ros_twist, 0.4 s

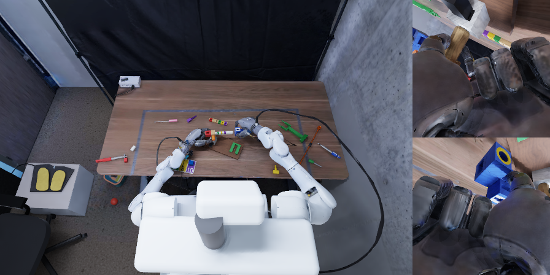R 533 -117 119, 4 25 -97, -100 0 -5, 25, tips -51 -148 238, -49 -183 239, -25 -147 137, -3 -149 133, 15 -155 126. L 529 28 72, 8 -86 -50, 100 9 0, 19, tips -69 152 225, -70 181 226, -35 153 129, -16 156 127, 5 164 120. Camera -160 41 1321, 48 2 -88, -1 -100 -2

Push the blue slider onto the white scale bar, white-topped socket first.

right_twist: {linear: {x: 0.007, y: 0.006, z: 0.001}, angular: {x: 0.02, y: 0.01, z: -0.03}}
right_gripper: {position: 0.000}
right_thumb: {thumb_x: 0.000, thumb_y: 0.000, thumb_z: 0.000}
right_index: {index_x: 0.000, index_y: 0.000, index_z: 0.000}
right_middle: {middle_x: 0.000, middle_y: 0.000, middle_z: 0.000}
right_ring: {ring_x: 0.000, ring_y: 0.000, ring_z: 0.000}
right_little: {little_x: 0.000, little_y: 0.000, little_z: 0.000}
left_twist: {linear: {x: 0.000, y: 0.000, z: 0.000}, angular: {x: 0.00, y: 0.00, z: 0.00}}
left_gripper: {position: 0.000}
left_thumb: {thumb_x: 0.000, thumb_y: 0.000, thumb_z: 0.000}
left_index: {index_x: 0.000, index_y: 0.000, index_z: 0.000}
left_middle: {middle_x: 0.000, middle_y: 0.000, middle_z: 0.000}
left_ring: {ring_x: 0.000, ring_y: 0.000, ring_z: 0.000}
left_little: {little_x: 0.000, little_y: 0.000, little_z: 0.000}
